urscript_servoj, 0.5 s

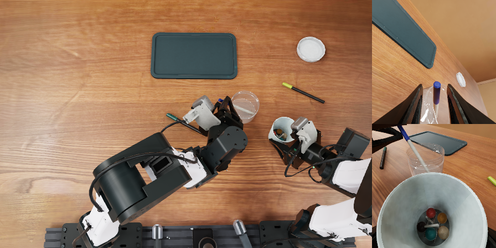R joints -29 93 12 26 -57 -51, 263 -230 40, 66 59 -46, 66 -75 -1, 63. L joints -58 117 44 48 -45 -69, 337 -69 88, 94 -17 -29, 11 -65 75, 34. Camera 8 36 881, 32 0 -95, -1 -100 0
servoj([-0.5029, 1.6266, 0.2034, 0.4528, -0.9964, -0.8891]) # right
rq_move(82) # right
servoj([-1.0117, 2.0441, 0.7753, 0.8440, -0.7896, -1.2068]) # left
rq_move(162) # left

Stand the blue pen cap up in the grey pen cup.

rq_move(194) # right
servoj([-0.9942, 2.0417, 0.7788, 0.8481, -0.7441, -1.1839]) # left
